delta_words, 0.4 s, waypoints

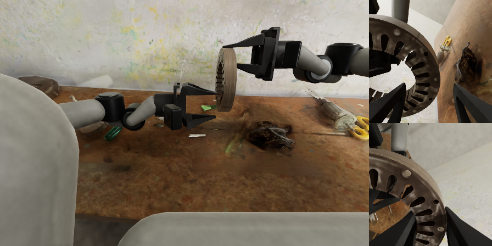R 93 181 379, -100 1 0, -1 -90 43, 31. L 65 285 337, 100 1 1, -1 91 -42, 55. Base. Camera 434, 0 72 70, 100 0 0

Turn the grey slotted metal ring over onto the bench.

R right 0 tipaway 0 close 31 L right 12 up 1 near 1 tipaway 0 open 1 B500500500
